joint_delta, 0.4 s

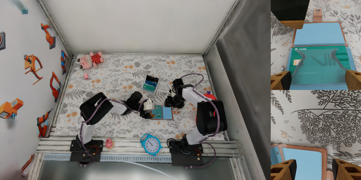R joints 9 94 53 -47 -10 9, 265 -238 28, 0 17 -98, -1 -98 -17, 45. L joints -50 118 53 28 35 25, 232 -117 26, -1 -88 -48, -100 2 -1, 66. Camera -118 -12 946, 48 2 -87, 2 -100 -1

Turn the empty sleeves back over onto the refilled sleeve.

R500515483521500504499 L500500500500500500501
